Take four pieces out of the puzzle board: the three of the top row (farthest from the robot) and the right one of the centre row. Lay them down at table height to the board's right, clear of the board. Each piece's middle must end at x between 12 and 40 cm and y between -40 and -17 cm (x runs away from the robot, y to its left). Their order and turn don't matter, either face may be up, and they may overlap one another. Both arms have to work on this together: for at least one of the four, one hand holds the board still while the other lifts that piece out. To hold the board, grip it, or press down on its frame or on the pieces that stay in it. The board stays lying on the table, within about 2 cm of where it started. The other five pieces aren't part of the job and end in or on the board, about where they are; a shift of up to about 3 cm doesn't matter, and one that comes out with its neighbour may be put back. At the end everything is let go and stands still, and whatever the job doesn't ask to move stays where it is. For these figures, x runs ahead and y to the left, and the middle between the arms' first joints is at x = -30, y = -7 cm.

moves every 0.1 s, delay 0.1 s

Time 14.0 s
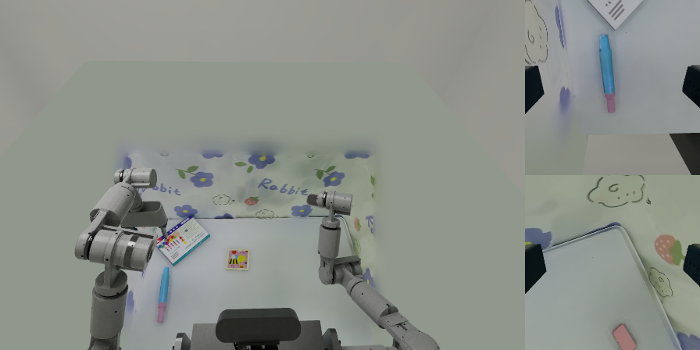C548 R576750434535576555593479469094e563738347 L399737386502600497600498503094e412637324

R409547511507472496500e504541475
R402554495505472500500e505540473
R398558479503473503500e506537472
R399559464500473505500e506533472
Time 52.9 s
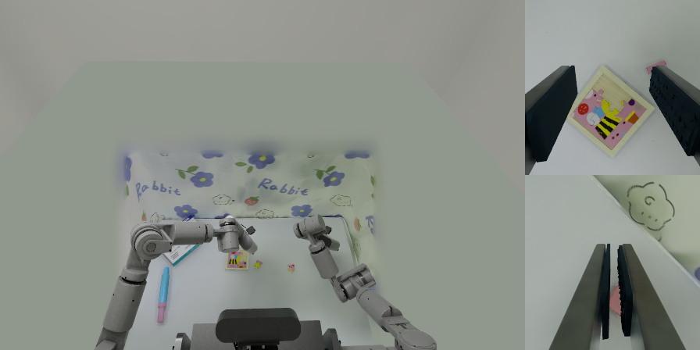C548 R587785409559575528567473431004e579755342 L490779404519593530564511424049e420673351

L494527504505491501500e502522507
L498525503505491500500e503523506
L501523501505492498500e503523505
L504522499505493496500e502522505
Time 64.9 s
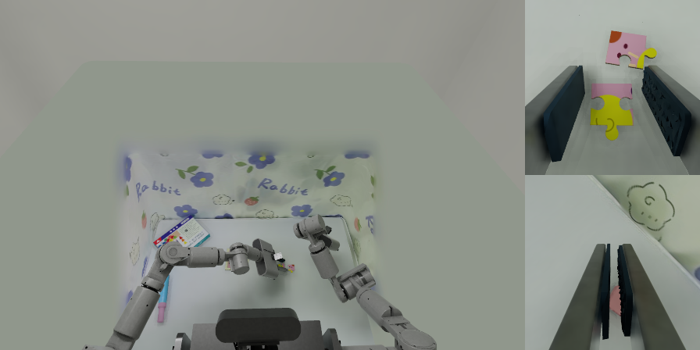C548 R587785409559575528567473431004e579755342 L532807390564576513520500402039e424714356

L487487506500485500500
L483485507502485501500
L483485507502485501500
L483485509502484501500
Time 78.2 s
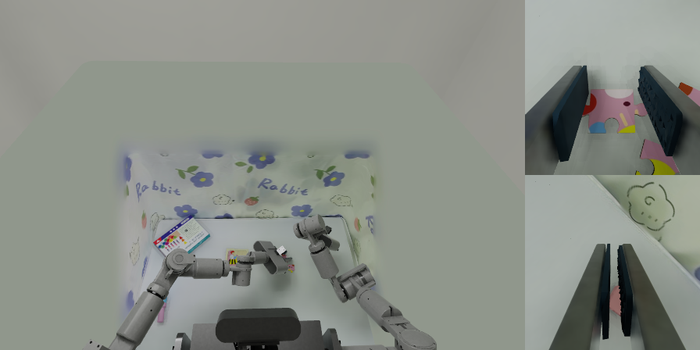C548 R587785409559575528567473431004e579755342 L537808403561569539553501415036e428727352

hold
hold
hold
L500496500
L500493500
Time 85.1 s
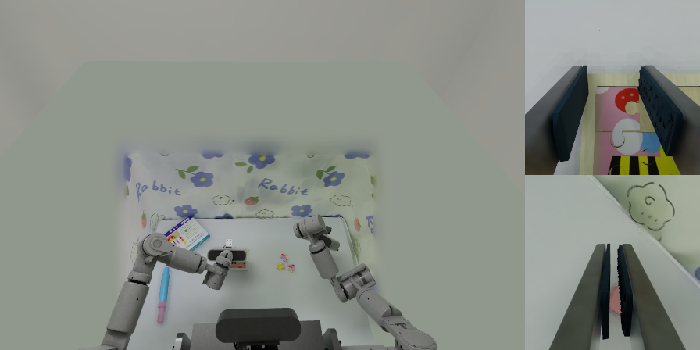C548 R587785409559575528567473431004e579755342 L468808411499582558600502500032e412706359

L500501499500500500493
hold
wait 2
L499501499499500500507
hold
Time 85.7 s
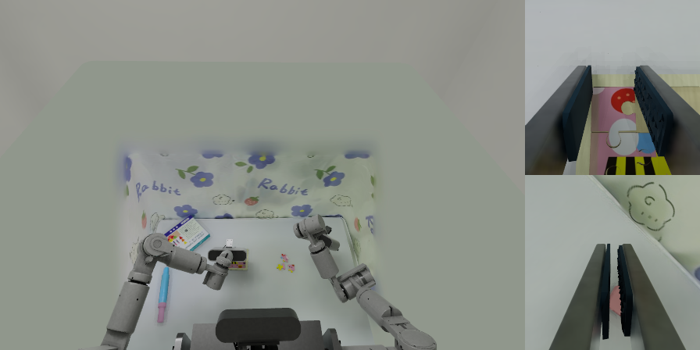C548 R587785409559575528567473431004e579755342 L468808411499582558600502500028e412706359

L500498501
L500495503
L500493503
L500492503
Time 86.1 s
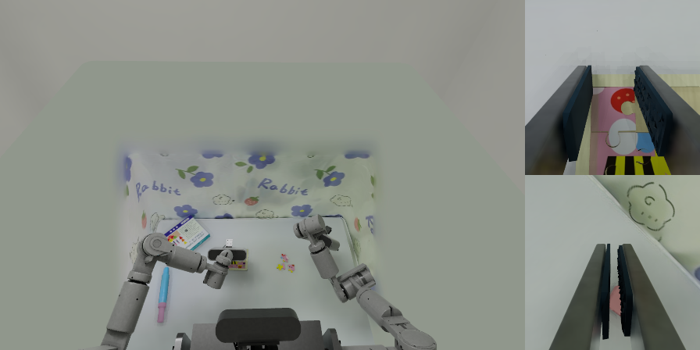C548 R587785409559575528567473431004e579755342 L468808411499583556600502500027e412705359

L500495505500499499500
L500498507
L500503505
L500507504
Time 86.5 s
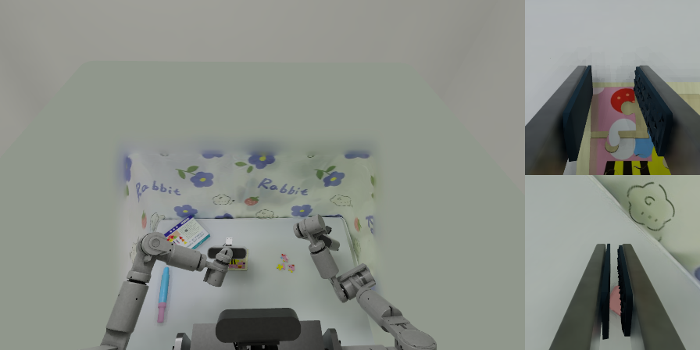C548 R587785409559575528567473431004e579755342 L468807412499583556600501500027e411705359

L500504502500500499514
L500501500500500499505
hold
hold
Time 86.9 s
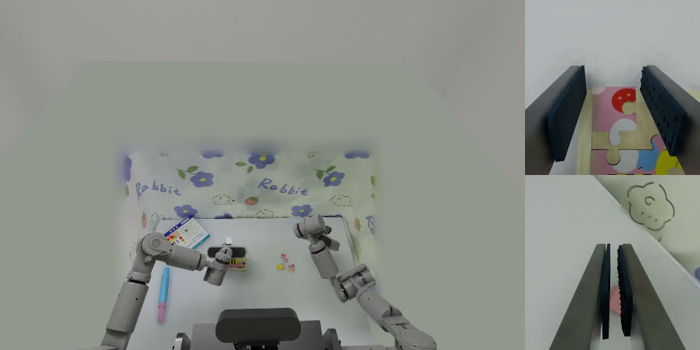C548 R587785409559575528567473431004e579755342 L467808414499583556600500501035e411706359

hold
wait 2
L500502499
L500504498
L500503498
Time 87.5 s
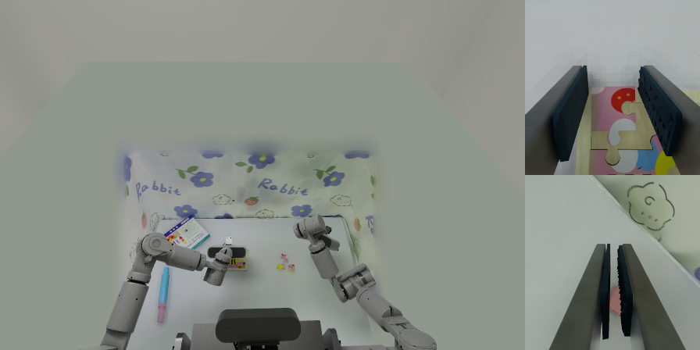C548 R587785409559575528567473431004e579755342 L468808414500582557600500501033e411706359

L500502498
L500502499500500500489
L500501499500500500489
L499501499500500501493
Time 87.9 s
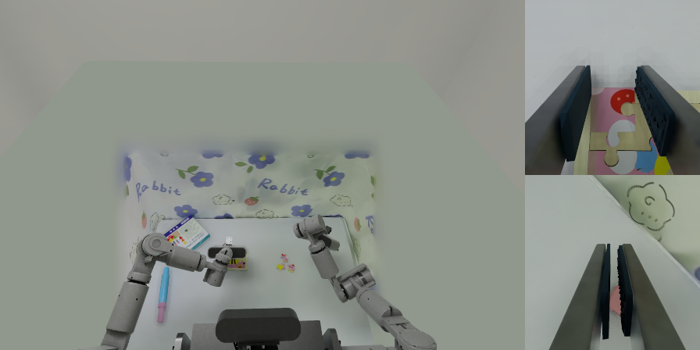C548 R587785409559575528567473431004e579755342 L468808414500582557600500500028e411706359

L499501499500500501495
L500501499500500500495
L500501499500500500495
L500498502499500500505
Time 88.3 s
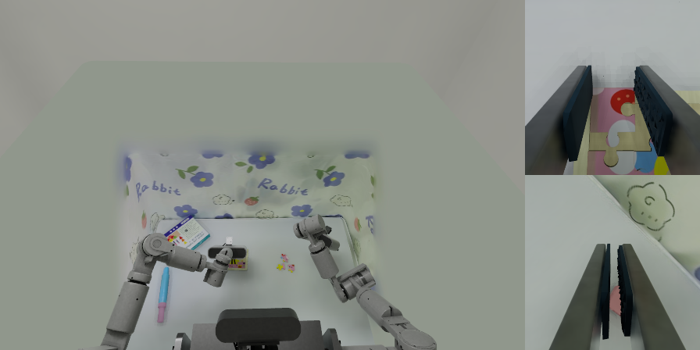C548 R587785409559575528567473431004e579755342 L468808414500582558600500501027e411706359

L500494505
L500492503
L500492501
L513486500499507500500
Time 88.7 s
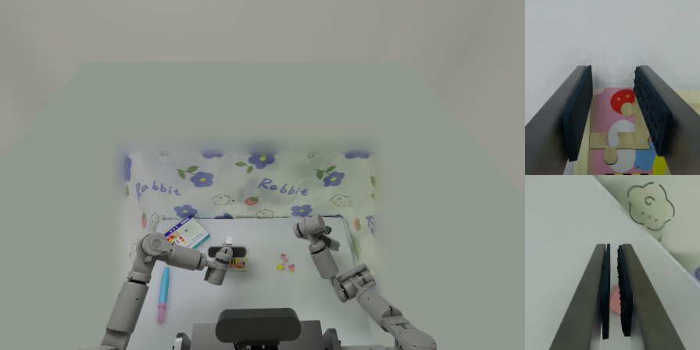C548 R587785409559575528567473431004e579755342 L468807414500583556600500501027e411705359

L525480500497514500500
L529476501496516499500
L529476501496516499500e506474497
L530476500497516499500e509474496
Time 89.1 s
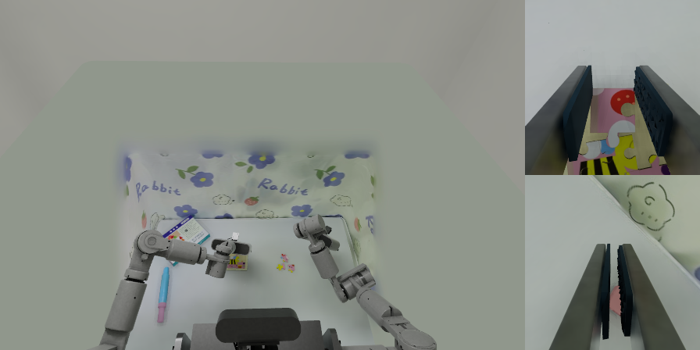C548 R587785409559575528567473431004e579755342 L478799414510586551598500480027e411698359

L530476500497516500500
L517487500498508500500
L505496500
hold
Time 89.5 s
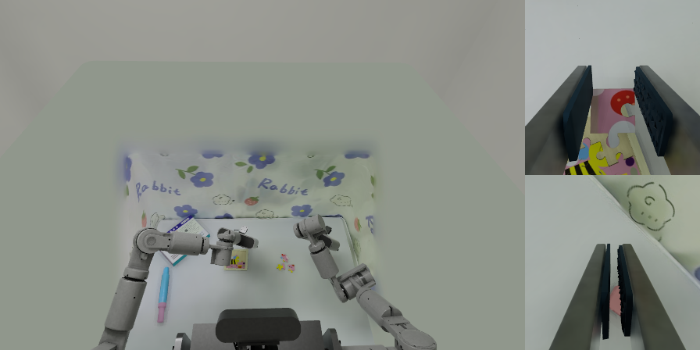C548 R587785409559575528567473431004e579755342 L487791415519587546593498465027e414691357

hold
L508502501500503499500e501506501
L529508501502509497500e506521501
L554515501505515494500e513539501
L569520499508520492500e517554498
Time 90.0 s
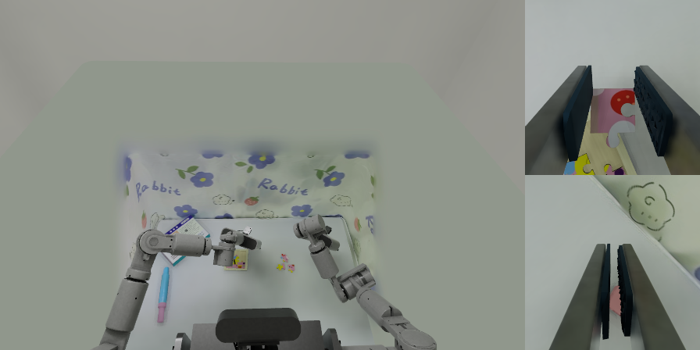C548 R587785409559575528567473431004e579755342 L495794415525585546590497456027e416697358

L572521497510521491500e519561493
L565521495510519492500e520561487
L553521493510515494500e519556484
L538518493509511496500e516544484
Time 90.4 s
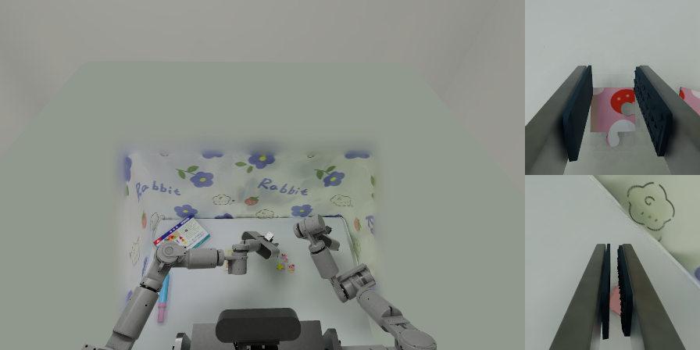C548 R587785409559575528567473431004e579755342 L523802416548574548573497431027e423720355

L522512495505506498500e510527488
L508505498e504511495
L502501499
hold
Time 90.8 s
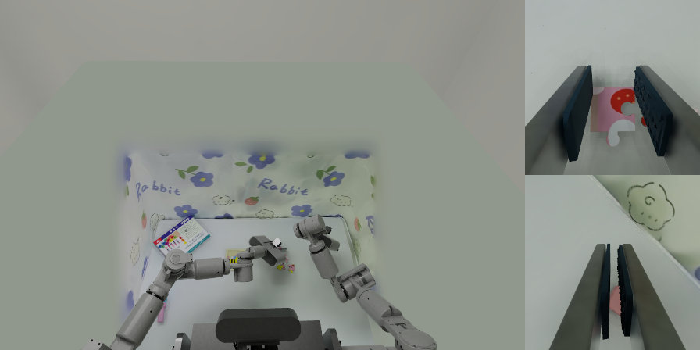C548 R587785409559575528567473431004e579755342 L531807414553570548567500426027e427731351

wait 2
L500502500
L500505500
L500505500
L500504499e504487502
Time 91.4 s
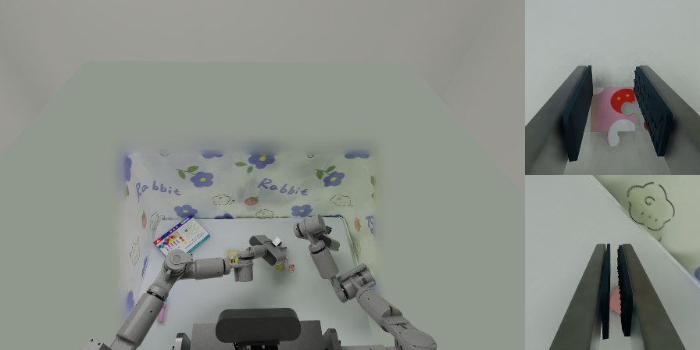C548 R587785409559575528567473431004e579755342 L531807415553569548567500426027e428731351

L500502500500501500514e504486503
L500501500501501501511
hold
hold
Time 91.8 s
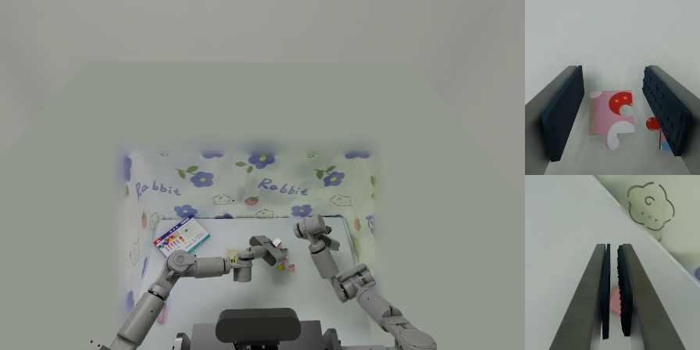C548 R587785409559575528567473431004e579755342 L531807415553569548567501426039e429728351

hold
hold
L500496500
L500493500
L490478492500500500540
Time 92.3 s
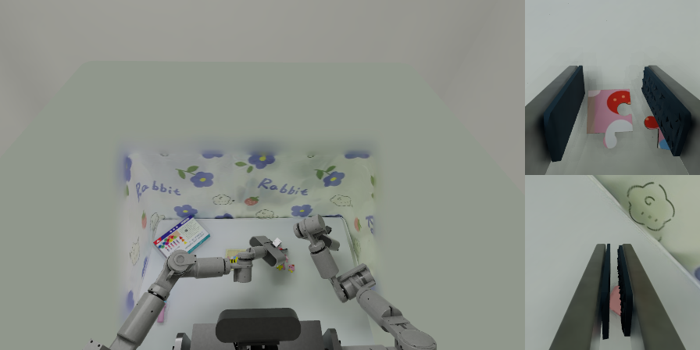C548 R587785409559575528567473431004e579755342 L531807414553569548567500425038e428727352

L480465484500500500540e471461519
L473458483501500500540e468451518
L471457481501501501532
L476463484501500500519
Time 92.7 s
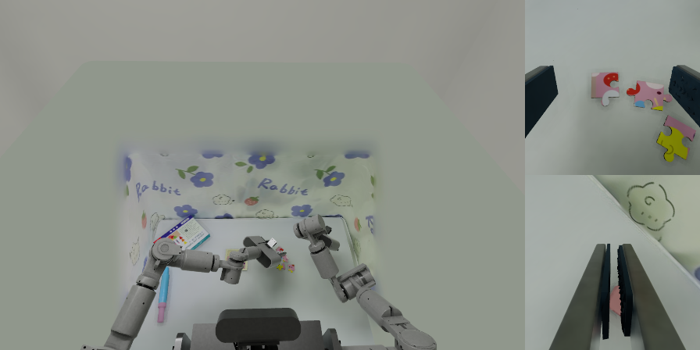C548 R587785409559575528567473431004e579755342 L523794406553570547567499425082e418714357

L482470487501500500506
L490484494e495473501
L497495500e502482500
hold
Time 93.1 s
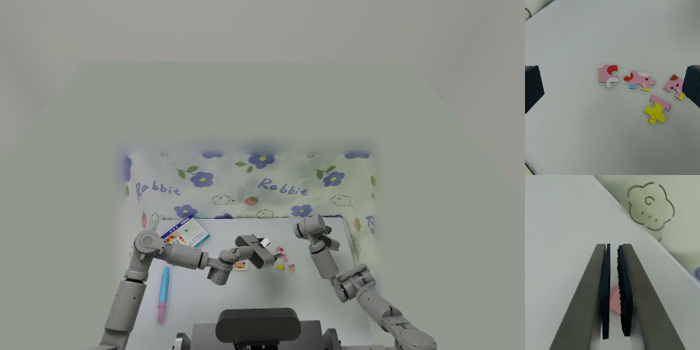C548 R587785409559575528567473431004e579755342 L517783402553569549567501426094e411703359

hold
hold
hold
R500500500500500500540
R500500500500500500540
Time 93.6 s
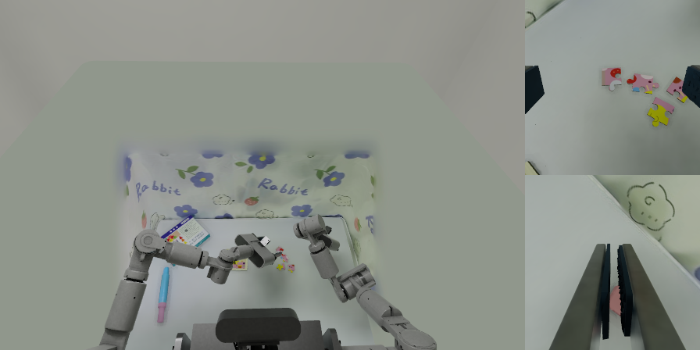C548 R587785409559575528567473431014e579755342 L517783402553569549567501426094e411701359

R500500500500500500540
R500500500500500500540
R500500500500500500540
R500500500500500500539
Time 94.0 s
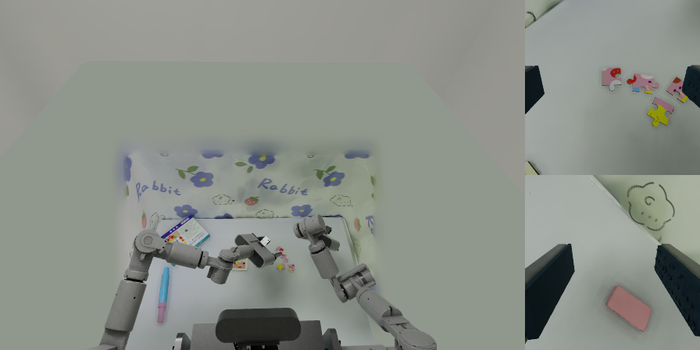C548 R587785409559575528567473431068e579755342 L517783402553569549567501426094e411701359

R500500500500500500526
R500500500500500500513
hold
hold
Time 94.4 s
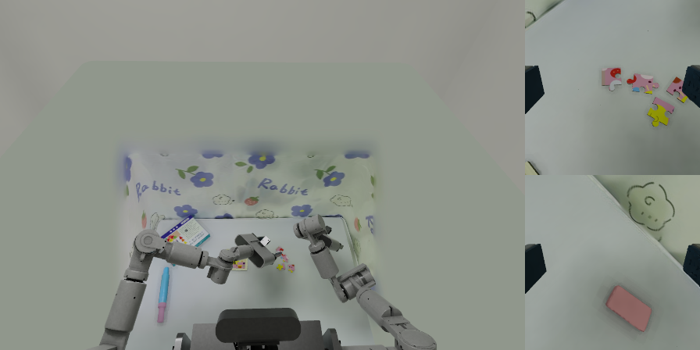C548 R587785409559575528567473431094e579755342 L517783402553569549567501426094e411701359

hold
hold
hold
hold
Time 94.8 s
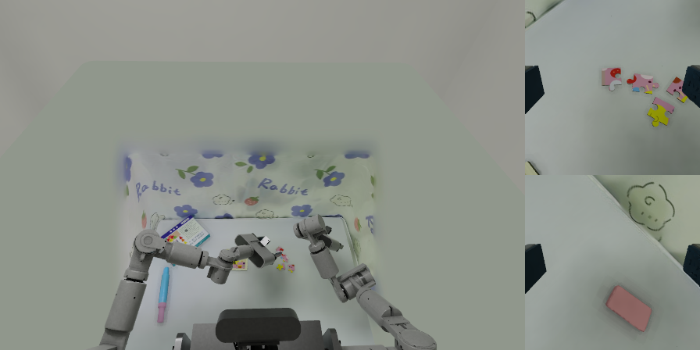C548 R587785409559575528567473431094e579755342 L517783402553569549567501426094e411701359

hold
hold
hold
hold
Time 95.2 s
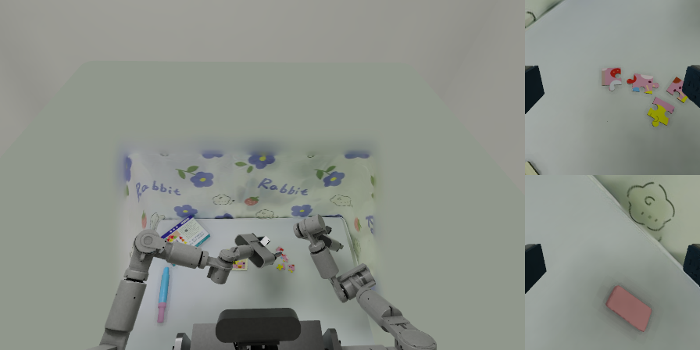C548 R587785409559575528567473431094e579755342 L517783402553569549567501426094e411701359

hold
hold
hold
hold
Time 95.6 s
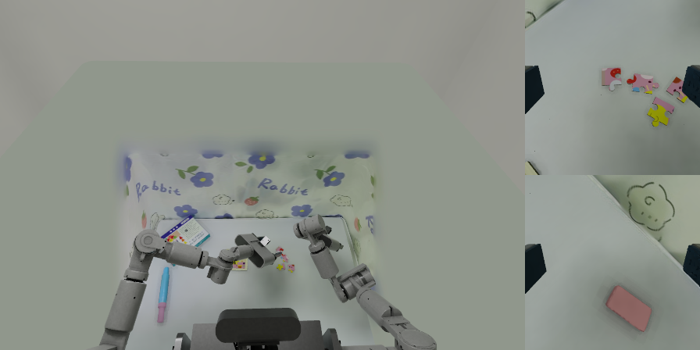C548 R587785409559575528567473431094e579755342 L517783402553569549567501426094e411701359

done
